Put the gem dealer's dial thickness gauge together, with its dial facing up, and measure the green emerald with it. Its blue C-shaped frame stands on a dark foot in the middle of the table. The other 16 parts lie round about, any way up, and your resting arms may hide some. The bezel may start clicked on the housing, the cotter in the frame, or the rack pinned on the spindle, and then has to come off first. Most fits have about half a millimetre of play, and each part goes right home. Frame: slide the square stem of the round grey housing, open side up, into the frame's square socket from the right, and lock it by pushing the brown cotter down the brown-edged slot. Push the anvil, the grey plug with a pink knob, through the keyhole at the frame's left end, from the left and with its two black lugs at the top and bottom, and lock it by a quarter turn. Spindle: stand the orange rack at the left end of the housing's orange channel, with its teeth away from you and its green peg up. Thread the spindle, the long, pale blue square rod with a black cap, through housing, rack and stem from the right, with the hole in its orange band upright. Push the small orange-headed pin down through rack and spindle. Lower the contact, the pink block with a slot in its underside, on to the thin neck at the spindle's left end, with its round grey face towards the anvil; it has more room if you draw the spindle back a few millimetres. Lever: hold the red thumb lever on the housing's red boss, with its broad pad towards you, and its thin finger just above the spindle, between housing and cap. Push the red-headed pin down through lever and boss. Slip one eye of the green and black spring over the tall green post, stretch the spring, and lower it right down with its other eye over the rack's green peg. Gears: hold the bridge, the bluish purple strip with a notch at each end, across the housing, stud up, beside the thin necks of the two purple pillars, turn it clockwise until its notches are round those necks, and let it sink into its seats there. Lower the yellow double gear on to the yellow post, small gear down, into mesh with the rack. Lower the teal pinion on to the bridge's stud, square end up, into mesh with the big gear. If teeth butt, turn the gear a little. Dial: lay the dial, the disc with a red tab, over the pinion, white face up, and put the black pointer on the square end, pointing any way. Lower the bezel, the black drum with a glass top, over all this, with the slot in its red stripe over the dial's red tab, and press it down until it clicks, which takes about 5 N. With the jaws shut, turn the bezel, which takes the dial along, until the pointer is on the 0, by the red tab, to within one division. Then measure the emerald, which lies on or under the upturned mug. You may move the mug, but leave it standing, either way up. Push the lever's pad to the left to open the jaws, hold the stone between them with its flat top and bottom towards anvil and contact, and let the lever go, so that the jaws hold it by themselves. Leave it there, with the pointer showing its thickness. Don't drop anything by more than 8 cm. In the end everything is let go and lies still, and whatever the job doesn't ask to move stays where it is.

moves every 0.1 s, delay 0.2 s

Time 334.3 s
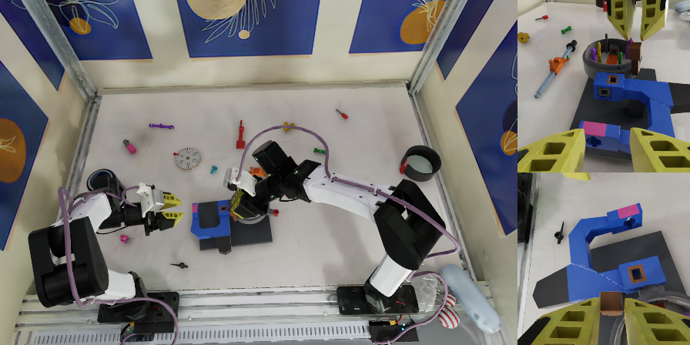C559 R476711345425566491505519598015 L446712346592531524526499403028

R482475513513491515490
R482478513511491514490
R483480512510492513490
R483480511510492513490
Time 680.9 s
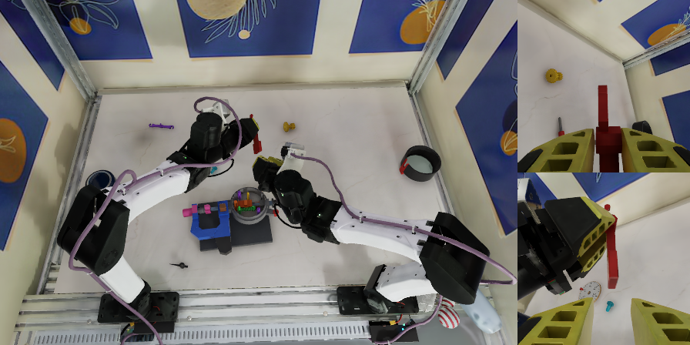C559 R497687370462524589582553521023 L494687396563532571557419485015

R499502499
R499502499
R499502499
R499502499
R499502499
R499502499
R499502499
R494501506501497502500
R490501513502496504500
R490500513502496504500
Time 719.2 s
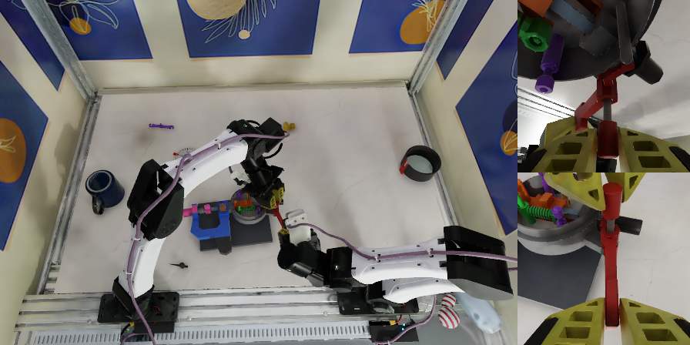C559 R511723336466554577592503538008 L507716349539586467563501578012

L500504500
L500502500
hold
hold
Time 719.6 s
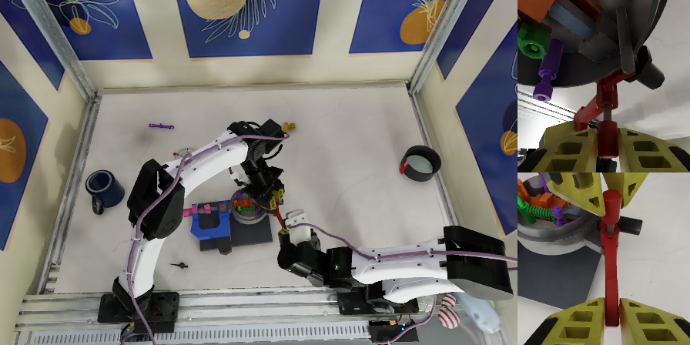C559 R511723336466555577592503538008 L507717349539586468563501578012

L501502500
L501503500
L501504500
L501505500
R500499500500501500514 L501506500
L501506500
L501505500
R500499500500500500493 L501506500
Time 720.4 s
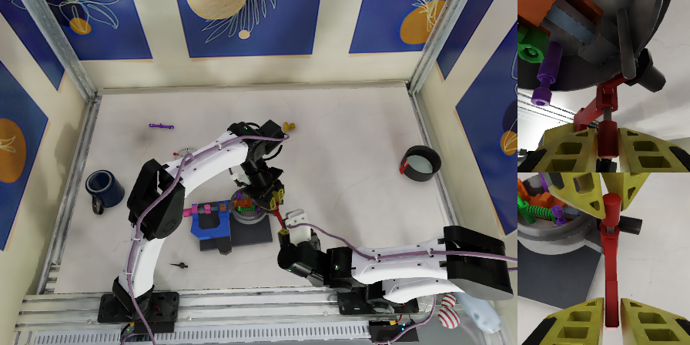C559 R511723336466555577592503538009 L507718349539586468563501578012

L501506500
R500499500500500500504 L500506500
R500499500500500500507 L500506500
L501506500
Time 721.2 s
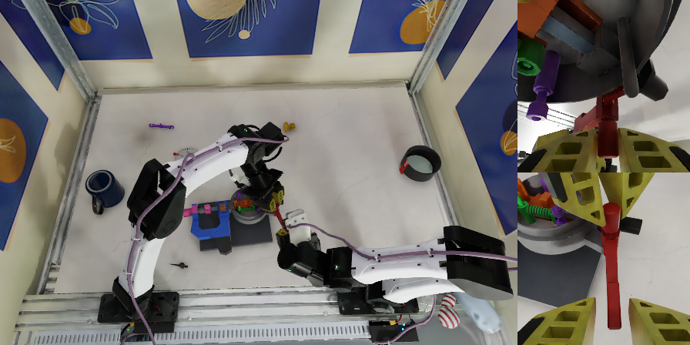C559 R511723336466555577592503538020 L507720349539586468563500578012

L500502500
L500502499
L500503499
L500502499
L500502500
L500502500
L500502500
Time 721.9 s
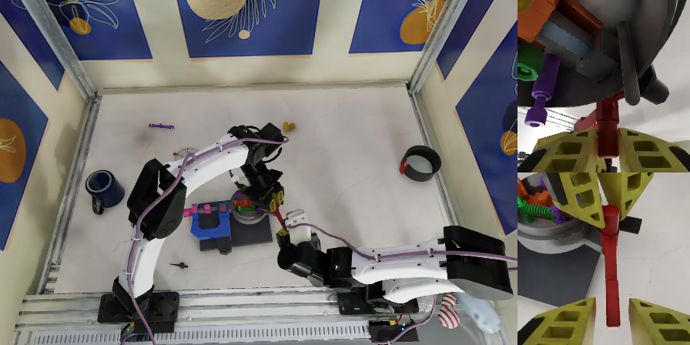C559 R512723336466555577592503538020 L507720349539586468563500578012

L500502499
L500502500
L500502500
hold
L500502500
hold
L500501500
L500500500
L500500500500500500514
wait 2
L500500500500500500489
L500500500500500500489
L500500500500500500493
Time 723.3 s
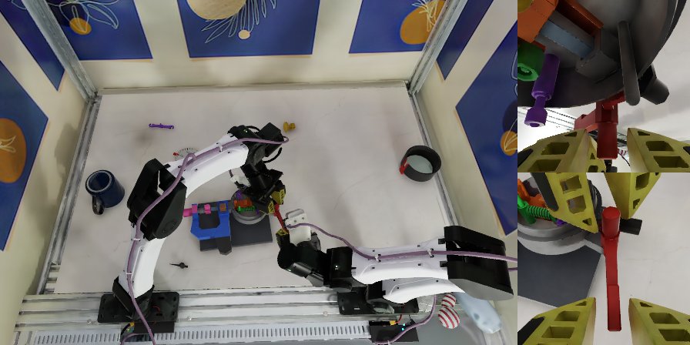C559 R511723336466555577592503538020 L507720349539586468563500578025

hold
hold
hold
L500500500500500500511
L500500500500500500511
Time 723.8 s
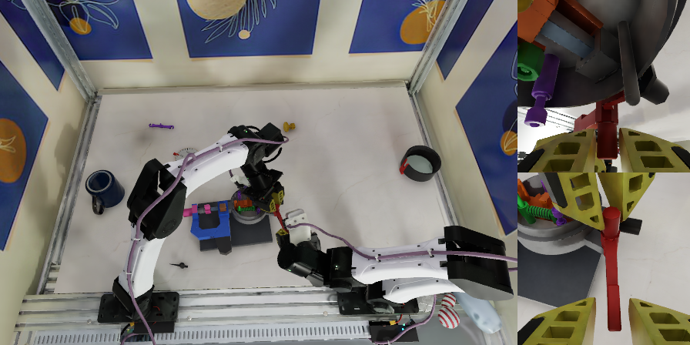C559 R511723336466555577592503538021 L507720349539586468563500578014

L500500500500500500506
hold
hold
hold
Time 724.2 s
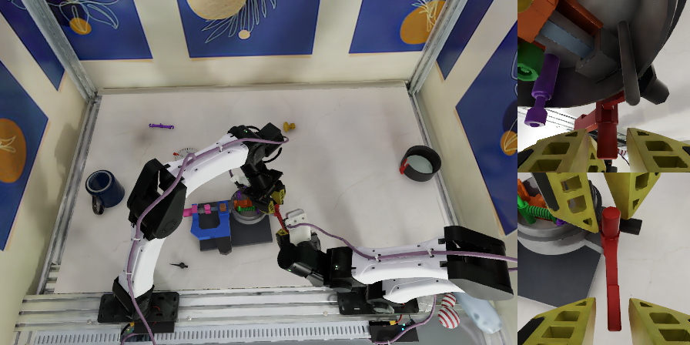C559 R511723336466555577592503538021 L507720349539586468563500578024

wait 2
L499491500
L499482501
R502492496 L494468505501501501500
R504484492 L489456510503502501500
R507476492499500500500 L476467517506505503500
R510475493497500498500 L463486522508508506500
R515478495496500495500 L452500527510510509500
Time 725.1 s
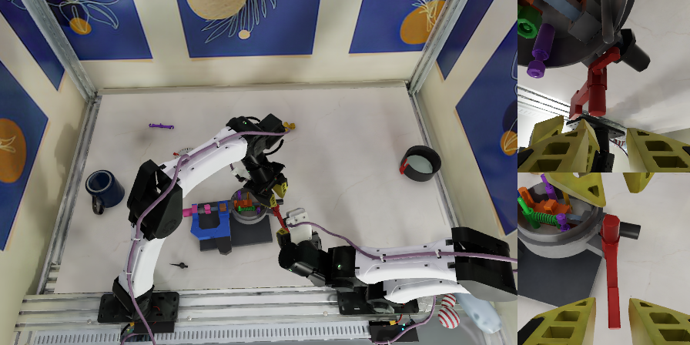C559 R511719335465554576592505539021 L508711351541586470563497577024

R514491495496500493500 L462502521509509507500
R516502507492498490500 L465501523510511506500
R517510518489496488500 L465501524512512506500
R517509527486493488500 L460501530514513507500
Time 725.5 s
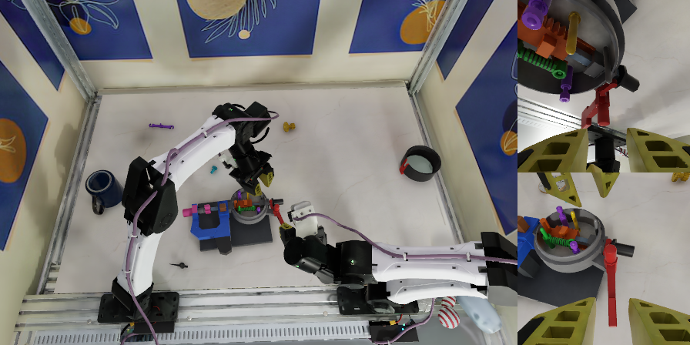C559 R513709334464553576592507539021 L499710357536589473566496575024

R506506514489490491500 L467501525511510506500
R500506511488486492506 L465501526512511506500
R499509512486484491506 L464501527513512507500
R505510523484486490500 L460502531514513507500
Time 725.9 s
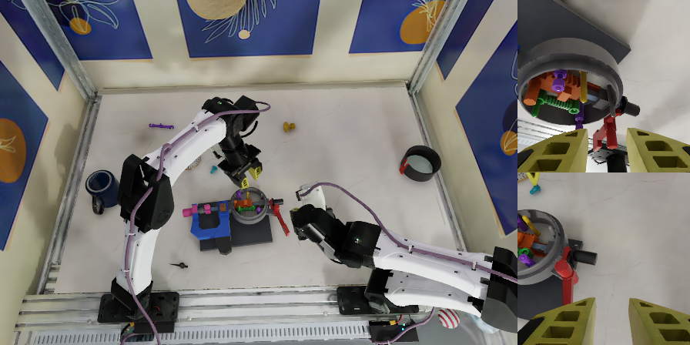C559 R520709344472564571594502535022 L490711365530593479573491568024

R500511513487487492500 L467501526511510506500
R497513510487484492505 L466501527512511506500
R498514512485484492505 L465502529513512506500
R504513523484486491500 L461503533515514507500
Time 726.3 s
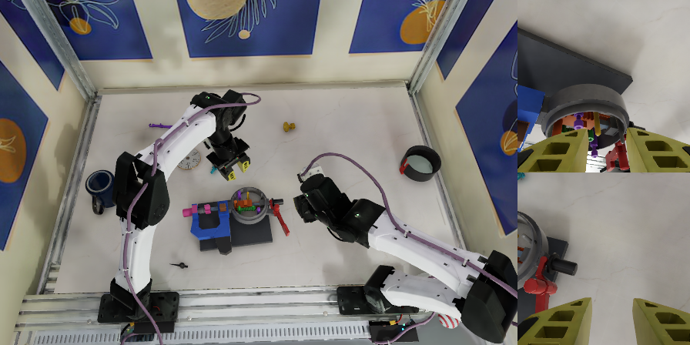C559 R524709352474574562592499539027 L481713372526596485578488561024

R501511514487488494500 L468503528513511506500
R499513511487486495500 L467504529514511506500
R501515513485486494500 L465505530514512507500
R505516523483487493500 L460504535516513507500
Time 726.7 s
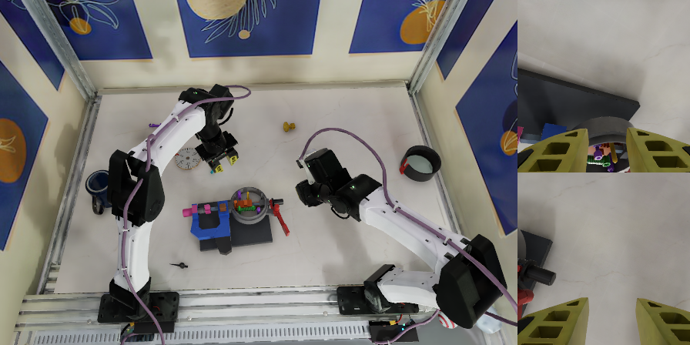C559 R527710361477582552589497545030 L472714379521597492584486553024

R503515514486489495500 L467500530514510506500
R502516511486488495506 L466501531515511506500
R504518512484488494506 L466500532516512506500
R506519521482488493500 L461501536517513507500
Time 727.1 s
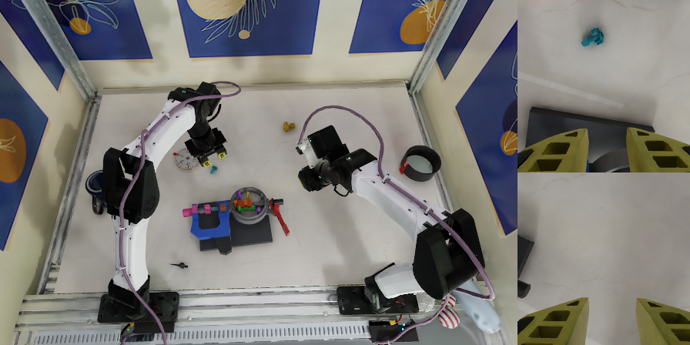C559 R530712369480588542586495551031 L463717386517599499588485545024

R505519512485491495500 L468496531515510506500
R505521508484490495500 L467495533516511506505
R506522509482490495500 L466497534517512507505
R507524519481489494500 L461500537518513507500
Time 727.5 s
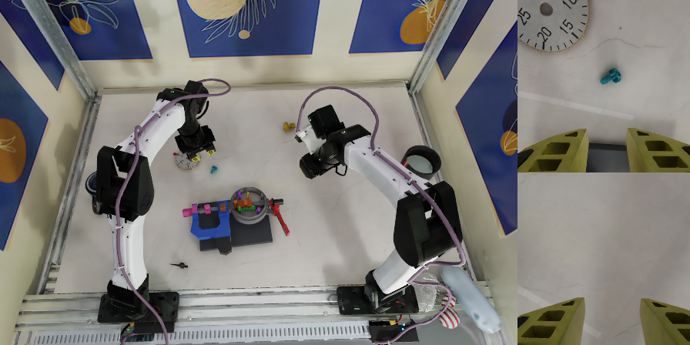C559 R533714378485593532583494556035 L455720392514599506592485536025

R508524510484492496500 L467496531516510506500
R504521494486493498500 L466494534517510507500
R499515484489495500500 L467494536518511507500
R497512487491496501500 L462496540519512508500
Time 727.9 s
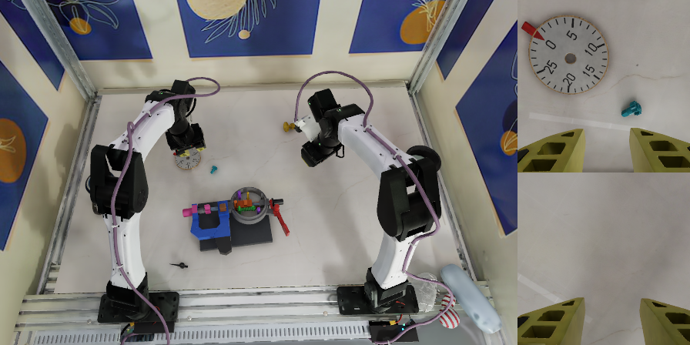C559 R536716387489597523579495561035 L446723399512598513595485527028

R495512490492497502500 L468495532516509507500
R495512491493497502500 L466496534516510507500
R495512492493498502500 L466498536517511508500
R497509494495498501500 L462501540518512508500
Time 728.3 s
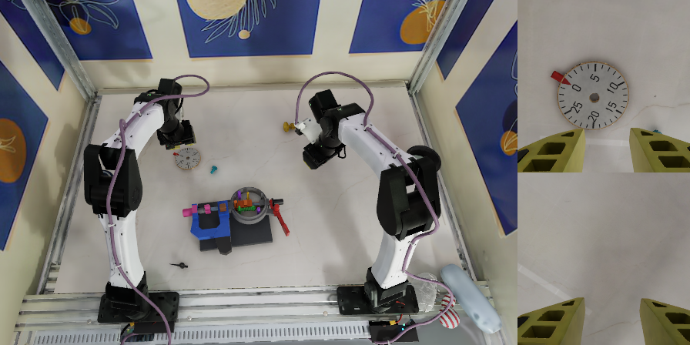C559 R536717385489598519578496563035 L438724406511597523597485518028

R498505496497499501500 L468501533515509507500
R499501498 L467503534515510507500
L468508536515511508500
L466511537515512508500
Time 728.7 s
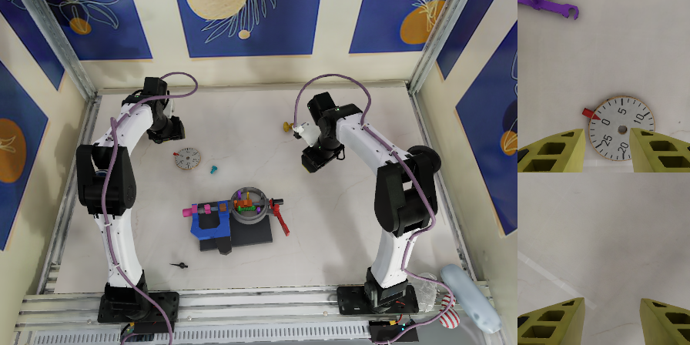C559 R535720383488598514577501564035 L429724414509594533599487508028

L469510531512509507500
L473507529512509506500
L479504527512509505500
L481504527511508504500
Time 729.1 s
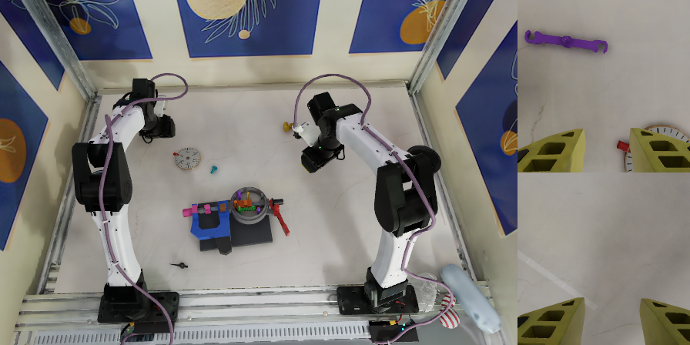C559 R535720383487598513576501564035 L420728420507591541600492500028

L482505524510507504500
L483505521509506504500
L485501520509506503500
L487499520509505503500
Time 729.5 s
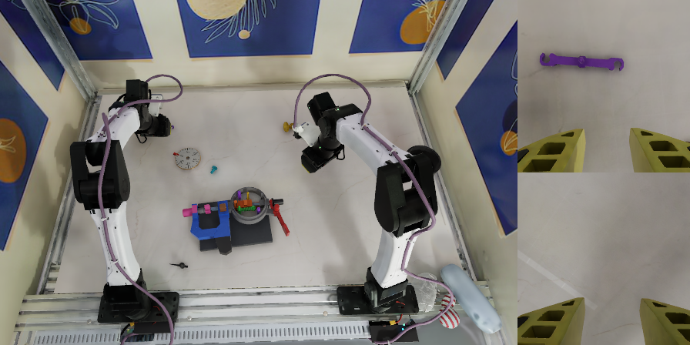C559 R535720383487598513576501564035 L416730424508589545600494494028

L487500519508504503500
L486501518508504503500
L486499519508504503500
L488497517508503503500
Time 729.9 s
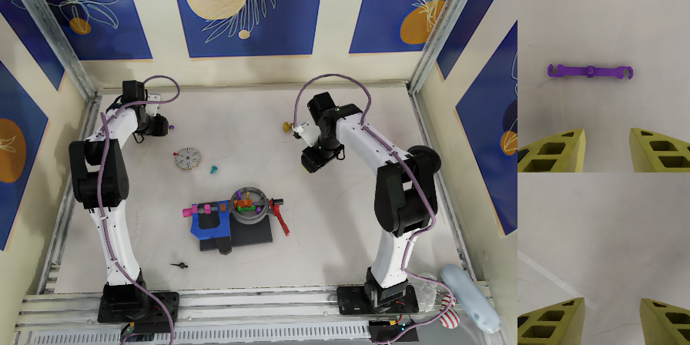C559 R535720383487598513576501564035 L414731427508588548599495491028

L490496516507502503500
L492495515507502502500
L492495514507502502500
L492495514507502502500
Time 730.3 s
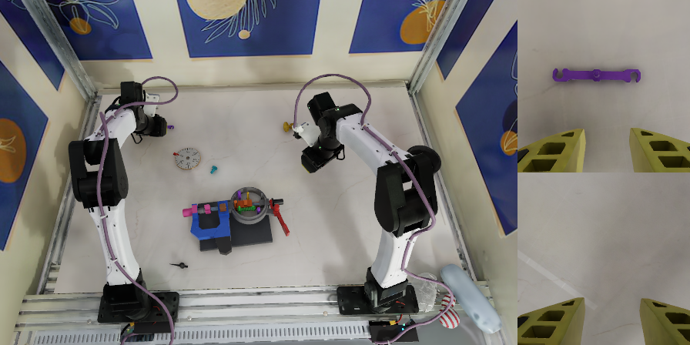C559 R535720383487598513576501564035 L412732428509587549599496489028

L492495513506502502500
L493496511505501502500
L496497508503501501500
L498496506
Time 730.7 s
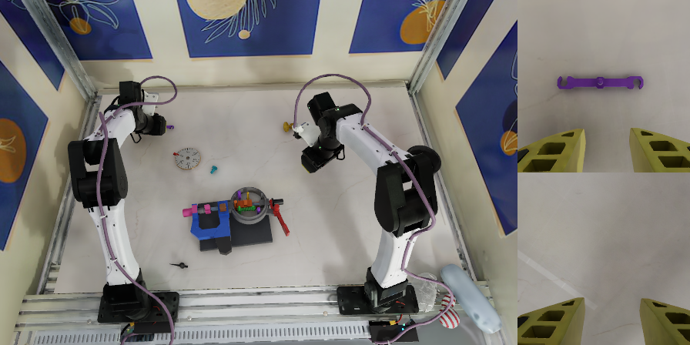C559 R535720383487598513576501564035 L411732429509586551599498488028

L500495505
L500495504
L500496502
hold
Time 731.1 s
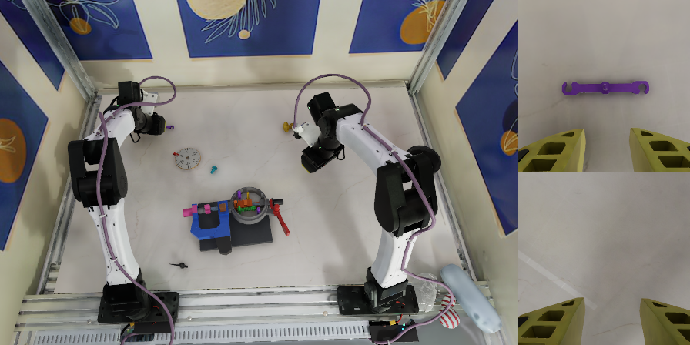C559 R535720383487598513576501564035 L411732431508585552599498487028

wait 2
L501504505501500500500
L502507512503500500500
L502511516503500500500
L504512517
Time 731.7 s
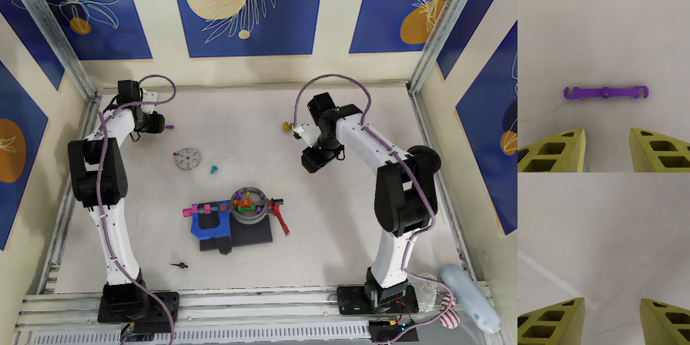C559 R535720383488598513576501564035 L411731432508584553599499487028

L504510514
L505508511
L505507508
L505508506
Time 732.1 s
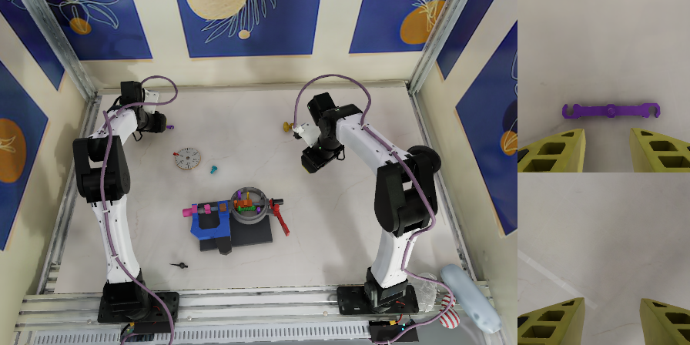C559 R535720383488598513576501564035 L410735436508583555599499487028

L504509506
L504509506
L504506505
L504506505
